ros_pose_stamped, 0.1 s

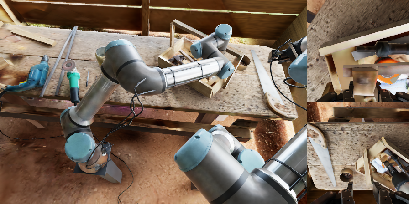R 380 -424 432, 50 0 -87, 0 100 0, 40. L 557 -260 141, 11 -13 -98, 78 63 1, 37. Camera -180 44 963, 50 3 -86, 9 -100 2
right_pose: {position: {x: 0.3804, y: -0.4236, z: 0.4315}, orientation: {x: -0.002, y: 0.966, z: -0.002, w: 0.259}}
right_gripper: {position: 0.0399}
left_pose: {position: {x: 0.5572, y: -0.2605, z: 0.1413}, orientation: {x: 0.431, y: 0.898, z: -0.034, w: 0.080}}
left_gripper: {position: 0.0372}

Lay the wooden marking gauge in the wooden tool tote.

right_pose: {position: {x: 0.3804, y: -0.4235, z: 0.4317}, orientation: {x: -0.002, y: 0.966, z: -0.002, w: 0.259}}
right_gripper: {position: 0.0401}
left_pose: {position: {x: 0.5614, y: -0.2634, z: 0.1225}, orientation: {x: 0.431, y: 0.898, z: -0.035, w: 0.080}}
left_gripper: {position: 0.0000}
